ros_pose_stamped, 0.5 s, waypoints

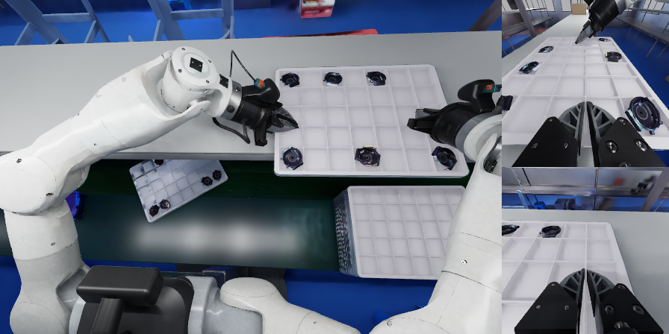R 430 -588 520, 75 1 -66, 1 -100 0, 3. L 400 -291 523, 1 -81 -58, -100 -1 -1, 3. Camera 121 -234 973, 36 7 -93, 4 -100 -6
right_pose: {position: {x: 0.4297, y: -0.5877, z: 0.5197}, orientation: {x: -0.912, y: -0.006, z: -0.411, w: 0.004}}
right_gripper: {position: 0.0030}
left_pose: {position: {x: 0.3998, y: -0.2908, z: 0.5227}, orientation: {x: 0.630, y: -0.628, z: 0.326, w: 0.320}}
left_gripper: {position: 0.0028}

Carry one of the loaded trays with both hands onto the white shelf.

right_pose: {position: {x: 0.4574, y: -0.5806, z: 0.5157}, orientation: {x: -0.913, y: -0.011, z: -0.409, w: 0.006}}
right_gripper: {position: 0.0000}
left_pose: {position: {x: 0.4296, y: -0.2836, z: 0.5187}, orientation: {x: 0.629, y: -0.628, z: 0.326, w: 0.321}}
left_gripper: {position: 0.0000}
